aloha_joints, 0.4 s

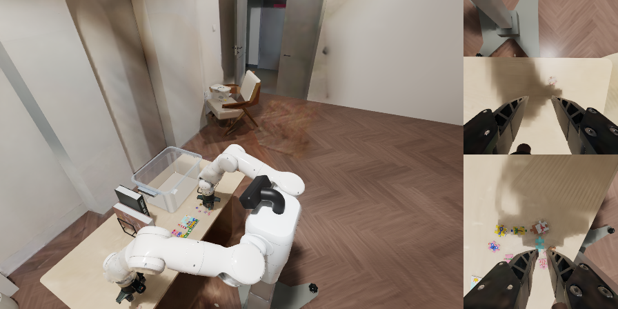R joints 18 -94 -93 -74 -105 15 -31, 462 -191 20, 0 0 -100, -92 -39 0, 20. L joints -31 -59 93 -80 29 -38 5, 419 393 72, 0 0 -100, -11 99 0, 39. Camera -158 501 1169, 43 -67 -61, -84 -54 0
[-0.540, -1.024, 1.616, -1.400, 0.508, -0.671, 0.092, 0.46, 0.312, -1.633, -1.628, -1.300, -1.840, 0.255, -0.535, 0.23]

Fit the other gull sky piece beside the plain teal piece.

[-0.540, -1.024, 1.616, -1.400, 0.508, -0.671, 0.092, 0.46, 0.293, -1.632, -1.631, -1.276, -1.841, 0.258, -0.538, 0.24]
